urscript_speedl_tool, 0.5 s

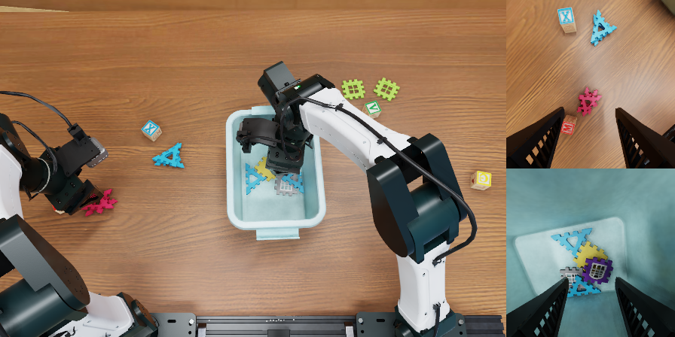R 46 840 331, -17 98 -3, 14 6 99, 60. L -329 786 256, 26 94 20, 69 -4 -72, 68. Camera 896, -1 94 34, 100 1 0

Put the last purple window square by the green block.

speedl(in_tool([-0.005, 0.011, 0.056, -0.07, -0.05, 0.18]), a=5) # right
rq_move(98) # right
speedl(in_tool([0.000, 0.000, 0.000, 0.00, 0.00, 0.00]), a=5) # left
rq_move(79) # left
